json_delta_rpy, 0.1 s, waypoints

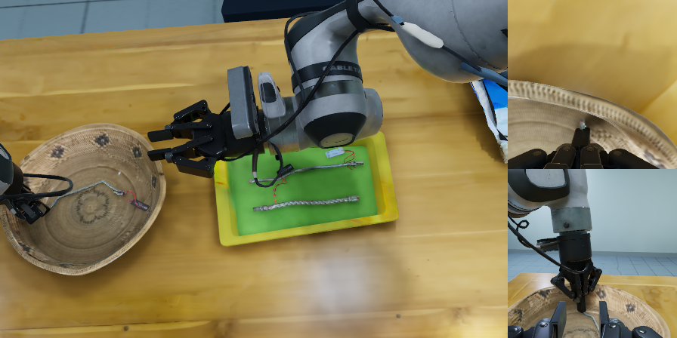R 469 183 153, -7 100 -7, 100 7 0, 34. L 433 417 24, 12 -12 -99, 76 65 1, 3. Camera -10 -1 848, 52 3 -85, -3 -100 -6

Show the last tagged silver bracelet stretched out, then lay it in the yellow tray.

{"right": {"position": {"x": -0.1, "y": -0.1, "z": 0.0}, "rotation": {"roll": -0.1, "pitch": 0.0, "yaw": -0.3}}, "left": {"position": {"x": 1.2, "y": -30.4, "z": 49.9}, "rotation": {"roll": -0.2, "pitch": 0.9, "yaw": -0.4}, "grip": 0.00}}
